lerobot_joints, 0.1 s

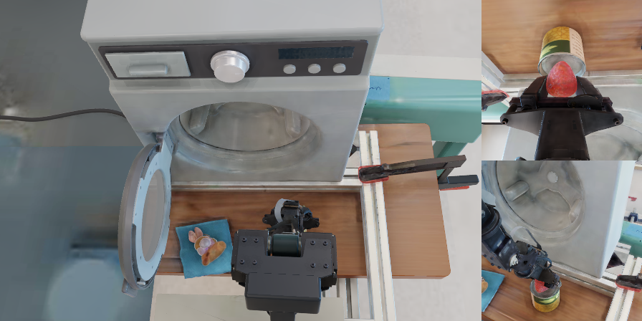R joints -1 15 59 0 -17 2, 268 -10 82, 53 -4 -85, 5 100 -1, 37. Camera 0 -1 923, 41 10 -91, 5 -99 -9
{"j1.pos": -0.8, "j2.pos": 14.8, "j3.pos": 58.6, "j4.pos": 0.2, "j5.pos": -16.9, "j6.pos": 2.1, "grip.pos": 76}

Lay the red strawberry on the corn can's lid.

{"j1.pos": -0.7, "j2.pos": 17.2, "j3.pos": 57.8, "j4.pos": -0.1, "j5.pos": -17.6, "j6.pos": 2.3, "grip.pos": 45}
